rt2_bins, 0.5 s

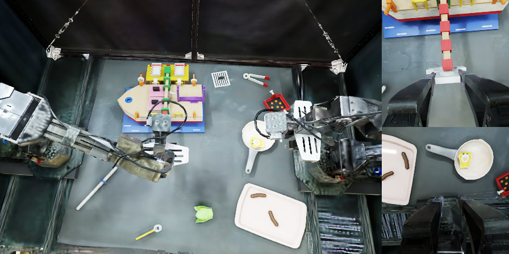R 13 -276 234, 0 16 -99, 100 1 1, 20. L -3 80 149, 49 7 -87, 5 -100 -5, 31. Camera -208 -18 899, 35 2 -94, 6 -100 0

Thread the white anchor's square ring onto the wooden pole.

0 128 128 128 128 128 128 171 128 128 128 128 128 128 179
